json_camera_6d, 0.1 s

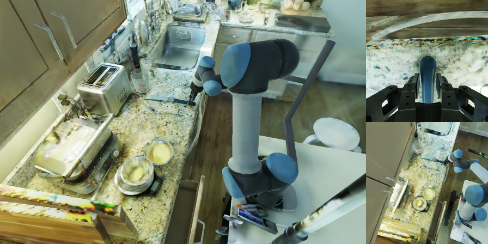R 44 -125 1230, -27 57 77, -27 73 -63, 25. Camera 873, 0 -66 -75
{"arm": {"position": [0.044, -0.125, 1.230], "rotation": [0.925, 0.377, 0.037, -0.271, 0.727, -0.631], "gripper": 0.025}}

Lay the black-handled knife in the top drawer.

{"arm": {"position": [0.044, -0.134, 1.206], "rotation": [0.929, 0.368, 0.027, -0.271, 0.729, -0.629], "gripper": 0.000}}
